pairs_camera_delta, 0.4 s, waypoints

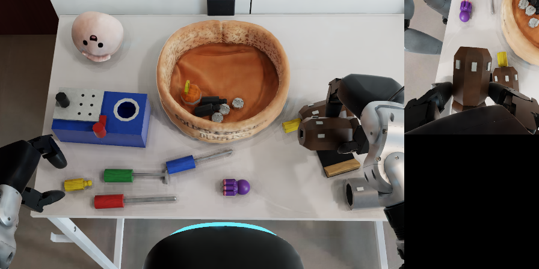R 207 -5 812, -24 56 79, -19 -83 53, 47, tips -17 55 129, -18 112 126, -50 44 58. L -229 70 853, 51 29 81, 0 -94 34, 36, tips 10 61 124, 12 105 131, 46 41 54. Camera 849, -3 -40 -92

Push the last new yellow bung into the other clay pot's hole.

R: position x=+0 y=+1 z=+0 rotation rx=+0.2 ry=+0.8 rz=+0.2 grip=-47 thumb thumb_x=+0 thumb_y=+1 thumb_z=+0 index index_x=+0 index_y=+1 index_z=+0 middle middle_x=+0 middle_y=+0 middle_z=+0 | L: position x=+6 y=+8 z=+18 rotation rx=+0.1 ry=-0.1 rz=+0.1 grip=+5 thumb thumb_x=+0 thumb_y=+0 thumb_z=+0 index index_x=+0 index_y=-1 index_z=+0
